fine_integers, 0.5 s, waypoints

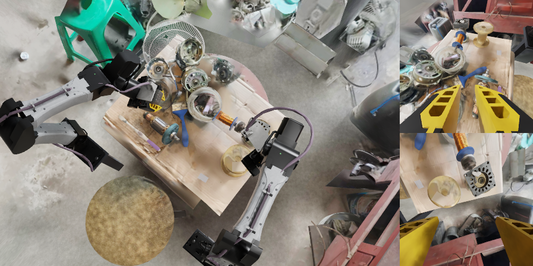R 350 -212 195, 14 17 -97, 97 -21 10, 94. L 272 143 161, 29 -74 -61, -94 -35 -3, 22. Camera 90 -172 1304, 16 13 -98, 63 -77 0
34998,-21167,19475,-23906,-19401,-3427,9387,27247,14251,16125,20028,-14108,10157,2210

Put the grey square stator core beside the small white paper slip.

38221,-17781,16955,-20414,-23067,-2589,9400,27040,13742,16521,19640,-13811,10037,2204
